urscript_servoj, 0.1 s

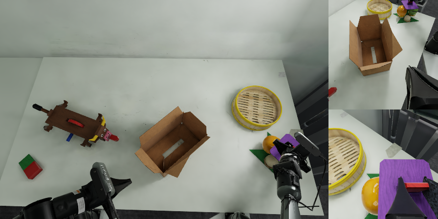R joints -28 74 -37 -55 19 67, 273 -510 147, 50 -57 -66, -75 -66 1, 30. L joints -63 43 -58 4 57 -4, 117 100 314, 38 -69 -61, -87 -50 2, 0. Camera 62 -21 943, 42 2 -91, 2 -100 -2
servoj([-0.4837, 1.2966, -0.6543, -0.9682, 0.3329, 1.1749]) # right
rq_move(179) # right
servoj([-1.1058, 0.7498, -1.0163, 0.0655, 0.9887, -0.0723]) # left
rq_move(255) # left

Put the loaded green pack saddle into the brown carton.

servoj([-0.4824, 1.2821, -0.6647, -0.9071, 0.3439, 1.1162]) # right
rq_move(255) # right
servoj([-1.1028, 0.7603, -1.0156, 0.0494, 0.9835, -0.0607]) # left
